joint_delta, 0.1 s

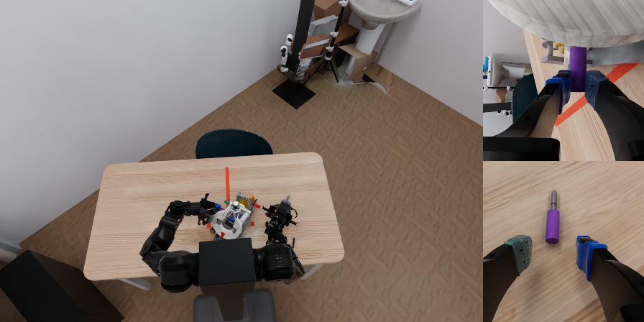R joints 7 23 -20 65 46 -37 8, 318 -261 41, 67 -43 -60, -54 -84 0, 42. L joints -35 -31 47 60 53 -12 -56, 312 44 126, 19 -87 -45, -47 32 -82, 15. Camera -162 -38 1334, 50 -3 -86, -8 -100 -1

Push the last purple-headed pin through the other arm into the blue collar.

R531480501432501528526499 L501504501500499500501485
